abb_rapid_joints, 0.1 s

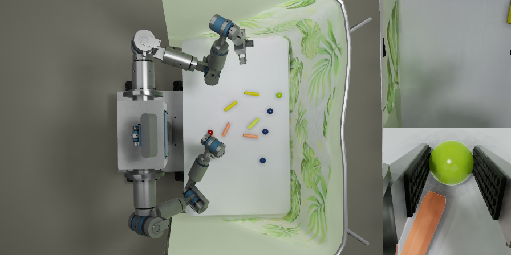R joints 139 -98 -142 -85 12 123 95, 371 -120 20, 29 -25 -92, -69 -73 -1, 33. L joints 13 106 61 102 61 -141 -124, 458 385 333, 28 2 -96, 2 -100 -2, 92. Camera 163 26 1991, 2 0 -100, 100 -2 2
T_ROB_R: MoveAbsJ [139.4,-98.3,-142.1,-85.0,12.4,122.8,94.7], vmax, fine, tool0;
T_ROB_R: g_MoveTo 33.3;
T_ROB_L: MoveAbsJ [12.7,105.5,60.6,102.4,61.4,-140.5,-123.8], vmax, fine, tool0;
T_ROB_L: g_MoveTo 92.4;

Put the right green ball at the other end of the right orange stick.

T_ROB_R: MoveAbsJ [139.5,-98.7,-142.2,-84.6,12.3,122.8,94.9], vmax, fine, tool0;
T_ROB_R: g_MoveTo 22.7;
